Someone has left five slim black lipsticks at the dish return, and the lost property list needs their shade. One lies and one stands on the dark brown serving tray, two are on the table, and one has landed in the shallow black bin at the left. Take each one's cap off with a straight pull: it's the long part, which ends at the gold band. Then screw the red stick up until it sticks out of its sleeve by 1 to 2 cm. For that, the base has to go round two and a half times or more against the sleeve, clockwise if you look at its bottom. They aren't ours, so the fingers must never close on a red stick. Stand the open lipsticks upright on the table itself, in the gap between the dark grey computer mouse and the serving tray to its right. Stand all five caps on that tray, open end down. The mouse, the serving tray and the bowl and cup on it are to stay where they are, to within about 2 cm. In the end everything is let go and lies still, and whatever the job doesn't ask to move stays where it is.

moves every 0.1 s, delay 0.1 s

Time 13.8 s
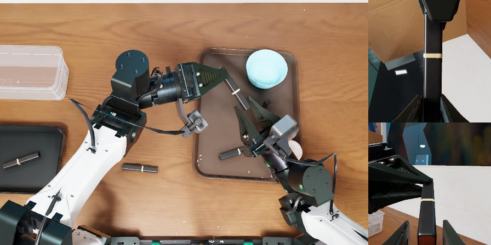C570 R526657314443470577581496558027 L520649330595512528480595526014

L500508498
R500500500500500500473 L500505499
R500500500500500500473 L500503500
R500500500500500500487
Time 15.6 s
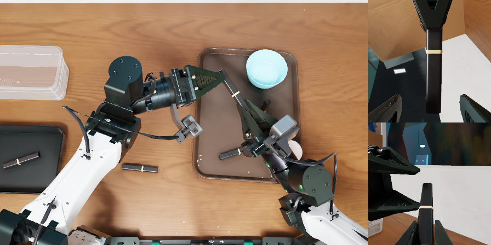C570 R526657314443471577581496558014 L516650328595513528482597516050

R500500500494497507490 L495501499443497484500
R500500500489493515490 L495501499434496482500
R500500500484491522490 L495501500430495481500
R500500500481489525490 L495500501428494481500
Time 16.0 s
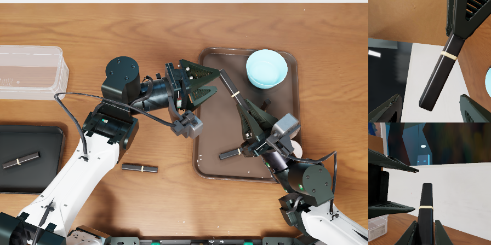C570 R526657314443471577579508561014 L516652327596513525497594465050

R501500500486492519490 L496500501427494480500
R501500500491495512490 L496500501426494480500
R501500500495498506490 L495501501426494480500
R501500500497499503490 L495500501426494480500
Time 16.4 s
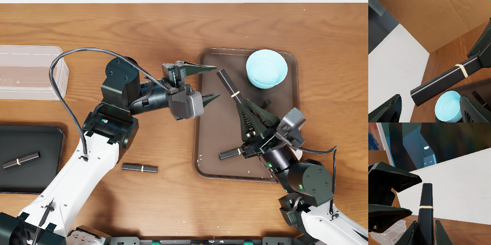C570 R526656314443470577572527564014 L516653326597511523515547413050

L496500501427494480500
L496500502427494480500
R501498500 L496500501427494480500
R501498500 L496500502427494480500
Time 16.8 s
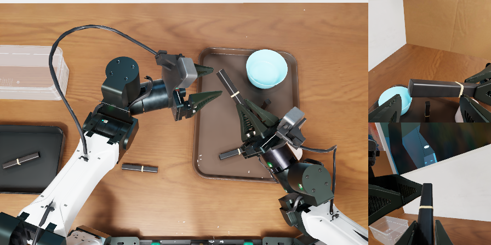C570 R526657314443471577571529564014 L516654325597509523524476406050

L496500502427494480500
L496500502427494481500
L498500503443494489500
L501500504460495497500
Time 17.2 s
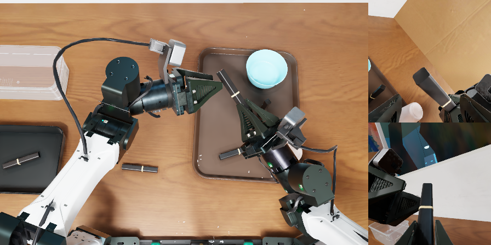C570 R526657314443471577571529564014 L516656323597509524521417449050

L505492507474496503493
L508482511483495505493
L509484510491497504500
L509490511493497505500
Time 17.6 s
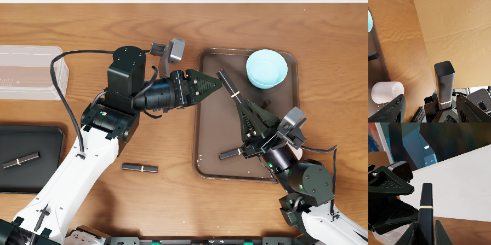C570 R526656314443471577571529564014 L517655323595521523527407476044

L508496511491497507500
L510495511490497508500
L508492511496498505500
L508491511496498504500
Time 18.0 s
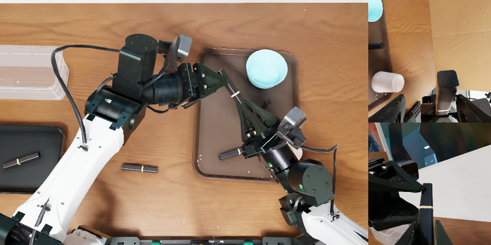C570 R526656314443471577571529564014 L520655323592532522535407489044

L507494510493498506500
L507495509495499504500
L505493509
L503494507
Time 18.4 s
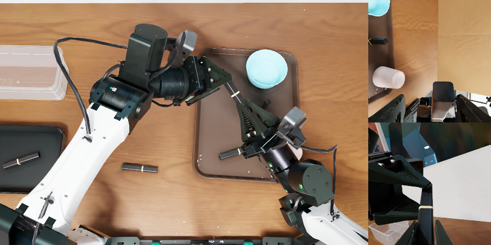C570 R526656314443471577571529564014 L521655324590538521539408497044

L503495506
L503495506
L503495506
L502496504
